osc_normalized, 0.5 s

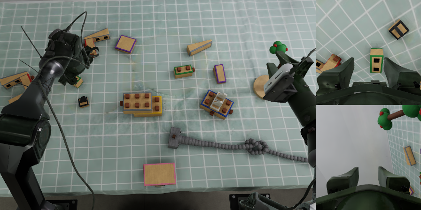R 368 -336 253, 96 18 -21, -26 26 -93, 35. L 445 237 80, 16 12 -98, -82 56 -7, 58. Camera 3 -12 856, 38 -1 -93, -3 -100 0

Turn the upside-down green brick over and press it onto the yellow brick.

[-0.126, 0.340, -0.001, 0.120, 0.057, 0.324, 0.29, 0.000, 0.000, 0.000, 0.000, 0.000, 0.000, -0.15]
